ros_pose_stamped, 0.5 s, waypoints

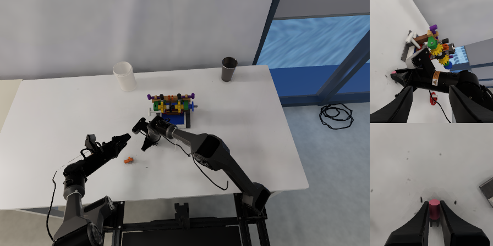R 326 124 23, 15 24 -96, 82 -57 -1, 14. L 248 203 203, 71 -58 -39, 7 -49 87, 53. Camera -124 -39 979, 49 0 -87, -5 -100 -3
right_pose: {position: {x: 0.3256, y: 0.1242, z: 0.0226}, orientation: {x: -0.878, y: -0.456, z: -0.125, w: 0.071}}
right_gripper: {position: 0.0141}
left_pose: {position: {x: 0.2479, y: 0.2026, z: 0.2034}, orientation: {x: 0.803, y: 0.224, z: 0.319, w: 0.450}}
left_gripper: {position: 0.0526}

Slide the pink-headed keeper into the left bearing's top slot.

right_pose: {position: {x: 0.3248, y: 0.1239, z: 0.0603}, orientation: {x: -0.876, y: -0.460, z: -0.127, w: 0.071}}
right_gripper: {position: 0.0000}
left_pose: {position: {x: 0.2481, y: 0.2028, z: 0.2042}, orientation: {x: 0.804, y: 0.228, z: 0.314, w: 0.451}}
